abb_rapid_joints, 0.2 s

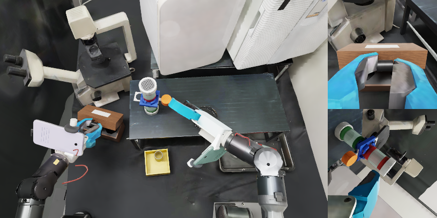R joints -5 58 -50 67 56 -68, 340 -107 291, 66 68 -33, -24 60 76, 76. L joints -2 55 -46 -20 36 165, 341 212 144, 78 -28 -56, -34 -94 0, 25. Camera 57 -44 910, 40 -2 -92, -5 -100 0
T_ROB_R: MoveAbsJ [-5.5,57.9,-50.0,66.6,55.6,-67.7], vmax, fine, tool0;
T_ROB_R: g_MoveTo 75.8;
T_ROB_L: MoveAbsJ [-1.5,54.6,-46.0,-19.7,36.2,165.0], vmax, fine, tool0;
T_ROB_L: g_MoveTo 24.9;

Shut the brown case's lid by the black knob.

T_ROB_R: g_MoveTo 76.4;
T_ROB_L: MoveAbsJ [1.1,51.9,-41.8,-21.6,37.7,168.6], vmax, fine, tool0;
T_ROB_L: g_MoveTo 18.1;
